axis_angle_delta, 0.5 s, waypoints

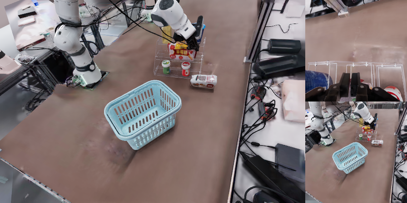R 665 305 177, 31 46 -84, 12 -89 -44, 0. Camera 878 -606 743, -37 56 -74, 90 42 -13

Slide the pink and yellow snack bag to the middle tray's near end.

position: -7.2 -1.1 0.0; rotation: -0.28 -0.96 0.02 0.1; gripper: 0.0
